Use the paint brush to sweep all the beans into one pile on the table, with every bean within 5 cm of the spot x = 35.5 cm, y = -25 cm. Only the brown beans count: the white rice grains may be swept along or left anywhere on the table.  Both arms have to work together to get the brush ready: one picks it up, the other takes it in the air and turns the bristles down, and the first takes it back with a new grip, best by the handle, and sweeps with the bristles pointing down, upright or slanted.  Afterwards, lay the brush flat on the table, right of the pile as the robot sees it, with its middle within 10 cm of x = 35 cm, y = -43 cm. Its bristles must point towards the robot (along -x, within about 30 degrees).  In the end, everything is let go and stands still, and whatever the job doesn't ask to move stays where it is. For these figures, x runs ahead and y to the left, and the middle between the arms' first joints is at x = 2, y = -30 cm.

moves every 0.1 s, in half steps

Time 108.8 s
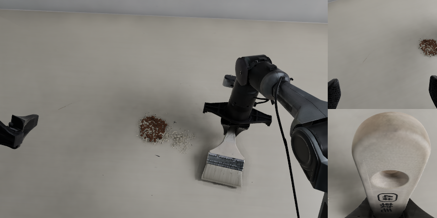C565 R547707326494597478597501476019 L432640311526575561591501459099

R498512494
R498512494
R498512494
R498510494
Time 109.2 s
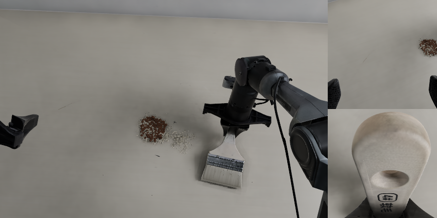C565 R547708325494597477597501476019 L432640311526575561591501459099

R498506496
hold
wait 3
R502506496498502502490
R504512492494504502490
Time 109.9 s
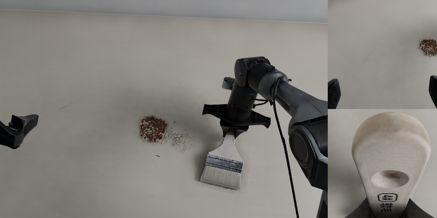C565 R547709325493597476597501476019 L432640311526575561591501459099

R507518488492506502490
R509520487492508502490
R509520485492508502490
R509520487492508502490
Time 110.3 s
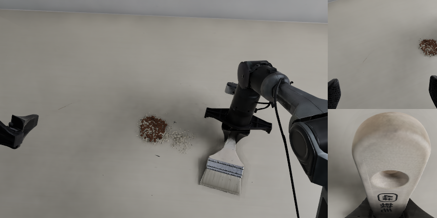C565 R548711322491595471596500472019 L432640311526575561591501459099

R506514494496506502490
R504508500
R502506502502502500523
R502504504502500500523
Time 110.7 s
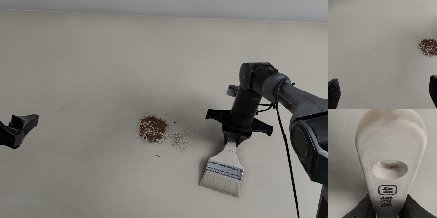C565 R549713321490594469595500469031 L432640311526575561591501459099

R502504504502500500518
R502504504
R502504504
R502502504
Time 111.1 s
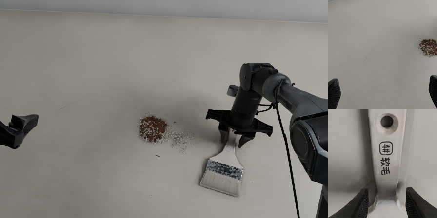C565 R549713321489595469595501469041 L432640311526575561591501459099

hold
R500480502504500502500
R500460500506500502500
R504440502518498499519
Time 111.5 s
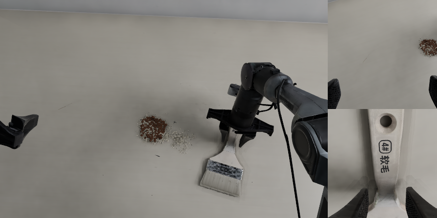C565 R549711321489595471595502469045 L432640311526575561591501459099

R506426504528496494519
R508426506535494490510
R509432510539492488500
R509434512541492486500
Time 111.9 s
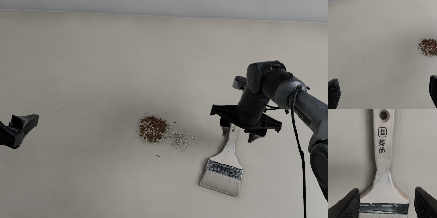C565 R551700321494599487596503472059 L432640311526575561591501459099

R509434512543492485500
R509434512543492485500
R509434512541492488500
R507454510530494492500
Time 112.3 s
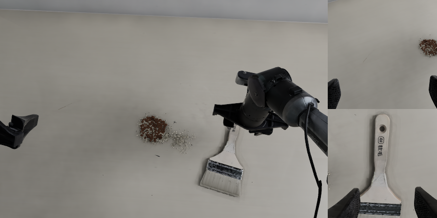C565 R552691323501600508597501477059 L432640311526575561591501459099

R502472508518498495500
R500486506508500498500
R498490504
R496490504
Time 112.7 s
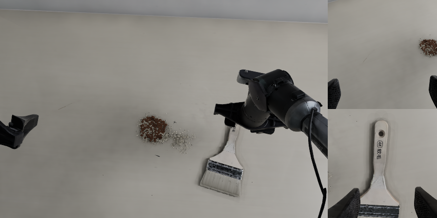C565 R553690323502599511597501477059 L432640311526575561591501459099

R496490504
R498490504
R498492504
R500494504
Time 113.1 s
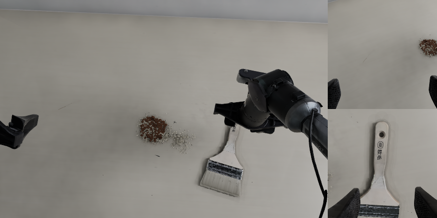C565 R553689323502599513597500477059 L432640311526575561591501459099

R498496502
R498496502
hold
hold
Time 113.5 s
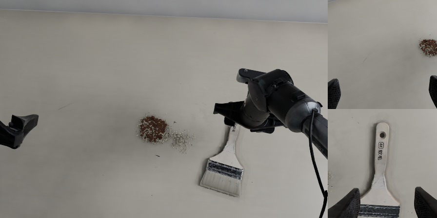C565 R553688323502599513597501477059 L432640311526575561591501459099

hold
hold
hold
hold
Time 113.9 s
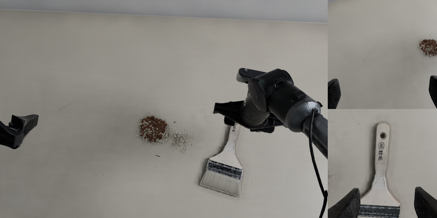C565 R553688324502599513597501477059 L432640311526575561591501459099

hold
hold
hold
hold
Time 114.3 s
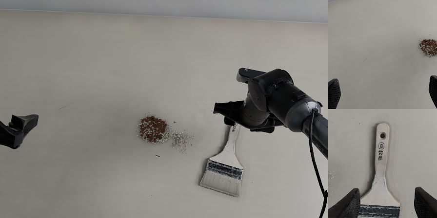C565 R553688324502599513597501477059 L432640311526575561591501459099

done
